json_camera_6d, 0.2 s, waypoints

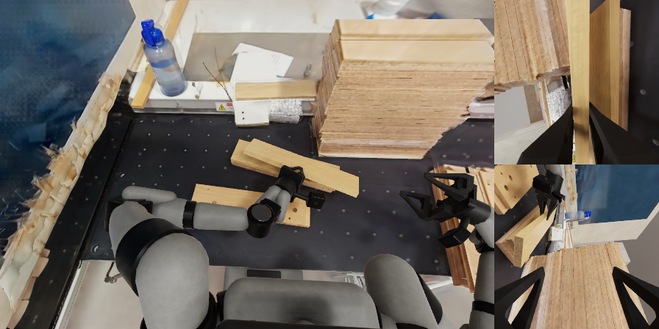R 411 53 543, -85 -45 27, 2 -55 -84, 89. L 161 22 703, 53 -41 74, -18 80 58, 18. Camera 738, -2 -49 -87
{"right": {"position": [0.411, 0.053, 0.543], "rotation": [-0.521, 0.709, -0.475, 0.022, -0.545, -0.838], "gripper": 0.089}, "left": {"position": [0.161, 0.022, 0.703], "rotation": [0.827, 0.439, -0.350, -0.179, 0.797, 0.576], "gripper": 0.018}}

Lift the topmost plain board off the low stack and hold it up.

{"right": {"position": [0.411, 0.053, 0.543], "rotation": [-0.522, 0.710, -0.474, 0.021, -0.544, -0.839], "gripper": 0.089}, "left": {"position": [0.171, 0.001, 0.662], "rotation": [0.814, 0.466, -0.348, -0.125, 0.725, 0.678], "gripper": 0.000}}
